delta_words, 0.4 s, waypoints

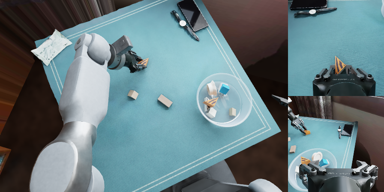R 456 580 173, -54 58 61, 77 4 64, 102. L 4 744 317, 51 82 24, 40 1 -91, 29. Camera 764, 0 97 23, 100 -1 0

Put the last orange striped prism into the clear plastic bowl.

L right 15 up 51 near 10 ccw 1 close 11
